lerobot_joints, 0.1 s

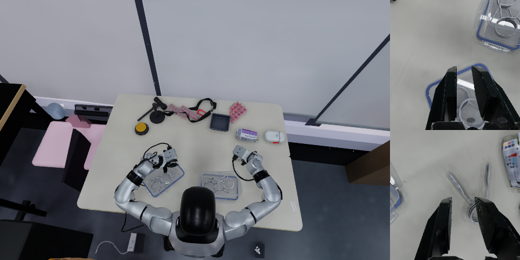R joints -75 -71 65 6 29 49 45, 360 -229 100, 39 11 -91, 83 -47 30, 27. L joints -53 76 -32 -13 -48 44 -54, 294 122 145, 23 -66 -71, -94 -33 0, 17. Camera -98 10 1175, 49 3 -87, 6 -100 1
{"right_j1.pos": -74.6, "right_j2.pos": -70.8, "right_j3.pos": 64.6, "right_j4.pos": 6.1, "right_j5.pos": 29.5, "right_j6.pos": 49.3, "right_j7.pos": 45.3, "right_grip.pos": 32, "left_j1.pos": -52.7, "left_j2.pos": 76.1, "left_j3.pos": -31.7, "left_j4.pos": -12.5, "left_j5.pos": -47.6, "left_j6.pos": 43.8, "left_j7.pos": -54.4, "left_grip.pos": 21}

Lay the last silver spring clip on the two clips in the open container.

{"right_j1.pos": -74.4, "right_j2.pos": -66.7, "right_j3.pos": 65.8, "right_j4.pos": 16.6, "right_j5.pos": 25.0, "right_j6.pos": 42.9, "right_j7.pos": 43.2, "right_grip.pos": 34, "left_j1.pos": -52.7, "left_j2.pos": 76.1, "left_j3.pos": -31.7, "left_j4.pos": -12.5, "left_j5.pos": -47.6, "left_j6.pos": 43.8, "left_j7.pos": -54.4, "left_grip.pos": 22}
